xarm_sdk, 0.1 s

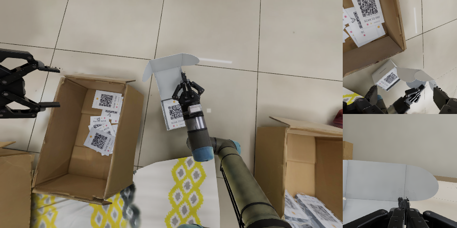R 767 -95 219, 97 23 -2, 23 -97 5, 3. L 658 245 385, 22 -58 -78, 85 -28 45, 87. Camera 548 -55 711, 14 1 -99, 2 -100 -1
right.set_servo_cartesian([767.4, -94.8, 219.5, 107.2, -87.0, 85.9])
right.set_gripper_position(26)
left.set_servo_cartesian([658.0, 245.4, 385.2, 150.2, 25.8, 57.8])
left.set_gripper_position(846)

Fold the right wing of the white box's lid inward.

right.set_servo_cartesian([755.5, -98.4, 222.4, 58.5, -86.5, 134.6])
right.set_gripper_position(0)
left.set_servo_cartesian([658.0, 245.4, 384.9, 150.2, 25.8, 57.8])
left.set_gripper_position(847)
